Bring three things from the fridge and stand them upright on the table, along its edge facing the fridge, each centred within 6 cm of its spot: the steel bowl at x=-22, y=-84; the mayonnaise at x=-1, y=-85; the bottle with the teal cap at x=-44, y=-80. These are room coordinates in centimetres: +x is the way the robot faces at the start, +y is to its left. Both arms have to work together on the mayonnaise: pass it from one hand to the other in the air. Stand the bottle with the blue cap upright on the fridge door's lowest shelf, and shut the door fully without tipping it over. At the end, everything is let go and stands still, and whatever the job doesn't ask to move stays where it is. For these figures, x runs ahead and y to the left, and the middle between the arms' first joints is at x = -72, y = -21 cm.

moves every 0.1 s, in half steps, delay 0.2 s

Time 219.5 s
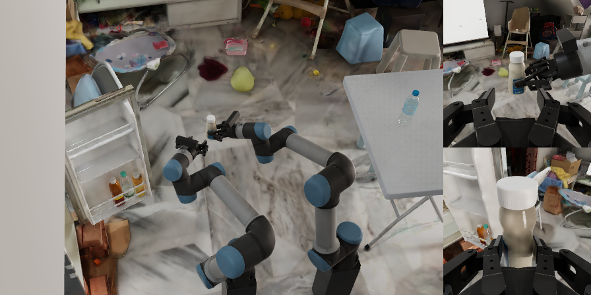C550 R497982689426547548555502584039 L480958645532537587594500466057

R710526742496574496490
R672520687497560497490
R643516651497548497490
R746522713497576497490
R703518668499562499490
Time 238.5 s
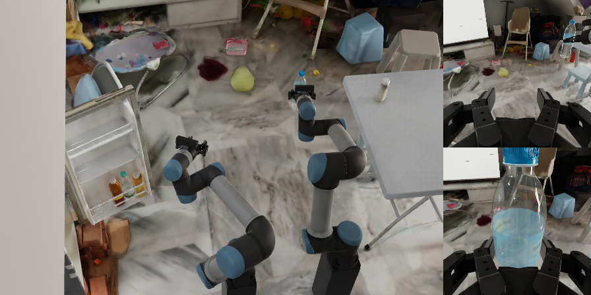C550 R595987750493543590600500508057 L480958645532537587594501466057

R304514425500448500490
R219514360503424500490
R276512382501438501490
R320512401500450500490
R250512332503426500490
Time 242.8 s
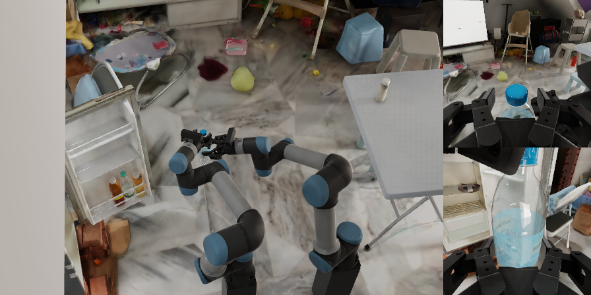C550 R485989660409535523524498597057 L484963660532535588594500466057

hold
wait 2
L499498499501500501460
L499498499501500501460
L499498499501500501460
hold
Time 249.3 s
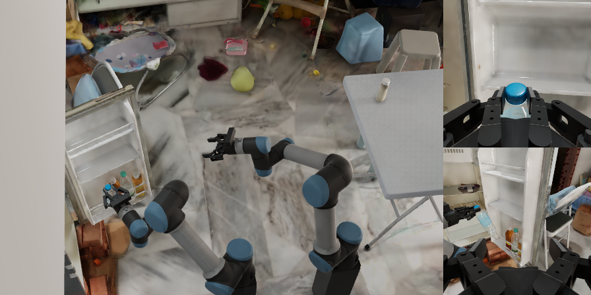C550 R485989660409535523524498597085 L368999630439502579579494561028

L490518481
L495510491
L497506497
L499504499
hold
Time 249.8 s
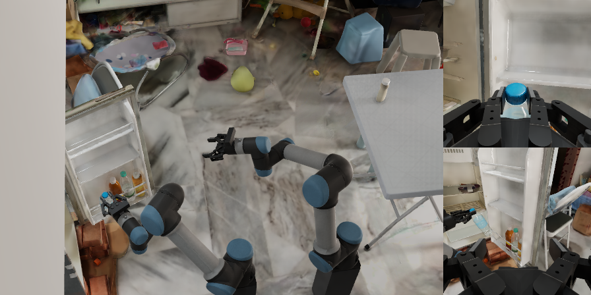C550 R485989660409535523524498597085 L366999627437501578577494563028

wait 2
R498508510
R495530535500506500500
R490566573500512500500
R489612619499520501500
R494662664499528501500
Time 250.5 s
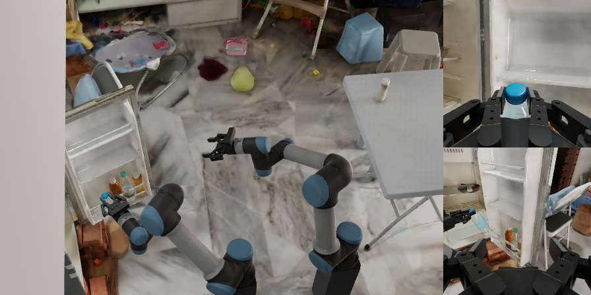C550 R484992663410535525526498597085 L366999627437502577577494563028

R503712700499536501500
R507678663499530501500
R522712679499536501500
R521660629499526501500
R539704648498532504500
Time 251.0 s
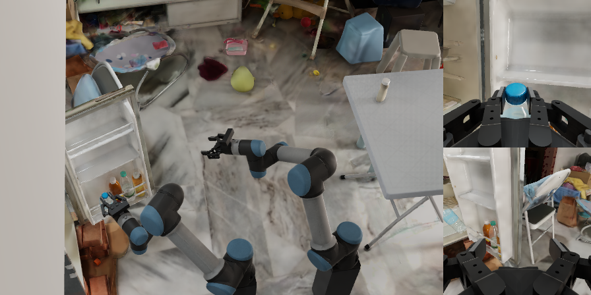C550 R484999685414535537539499592085 L366999627437502577577494563028

R562752660498538504500
R555712630498532504500
R579754635498538504500
R564690596498530504500
R588730598498534504500
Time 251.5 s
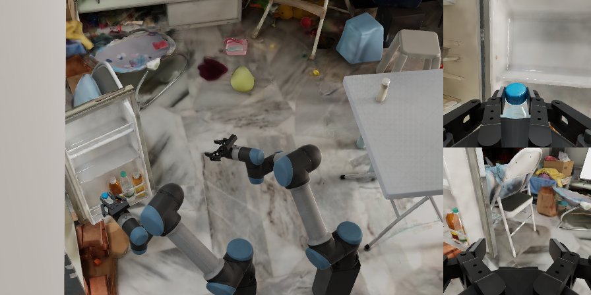C550 R491999709422533552556500583085 L366999627437502577577494563028

R571676571498526504500
R596718571500532506500
R620746562500536506500
R602702546500530506500
R620718535500534506500
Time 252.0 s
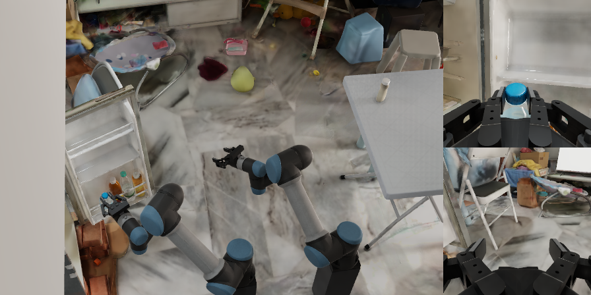C550 R502999720429532563567502574085 L366999627437502577577494563028

R625714521500532506500
R629710510500532506500
R619688500500528506500
R596646494500522506500
R565598493498516504500
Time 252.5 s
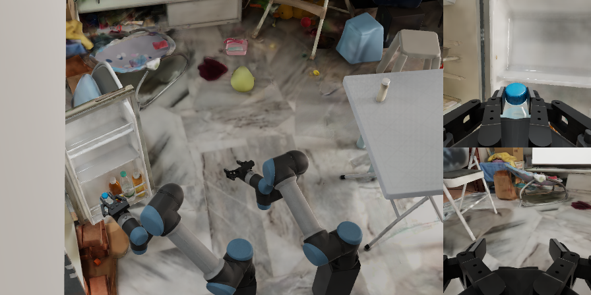C550 R520999724440530574578504562085 L366999627437502577577494563028

R540560495499510501500
R521532496
R511518497
R507512499
R504508499
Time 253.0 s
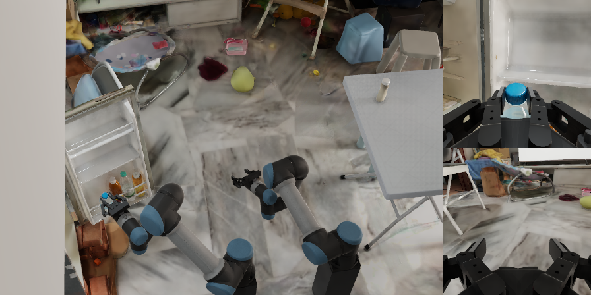C550 R528999723444529578582505557085 L366999627437502577577494563028

R504506499
R503504500
hold
hold
hold
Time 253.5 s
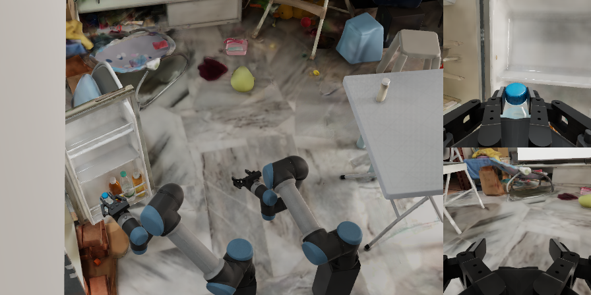C550 R528999723445529578582505556085 L366999627437502577577494563028

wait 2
L497502503
L494502508
L488504517
L483506525
L478508532
L477510536
L475512541
L474514542
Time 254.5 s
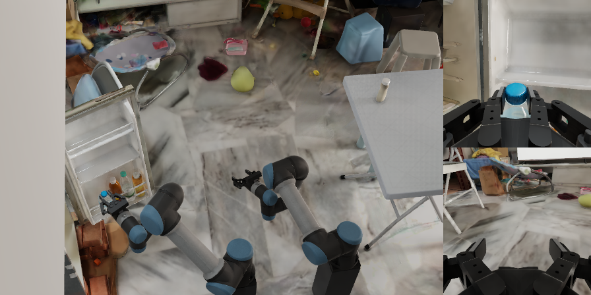C550 R528999723445529578582505557085 L365999630437501578577494563028

L474514542
L474516542
L474516542
L474516542
L474516542
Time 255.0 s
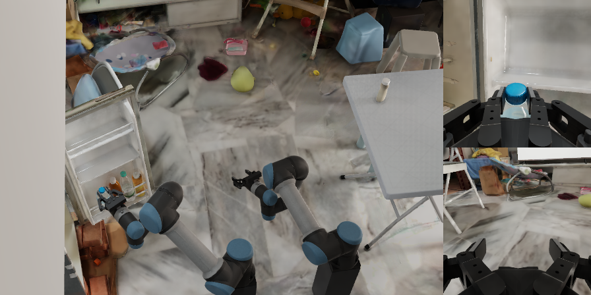C550 R528999723445529578582505557085 L361999636437501578577494563028

L472516540
L472516540
L472516540
L474516542
L474516542
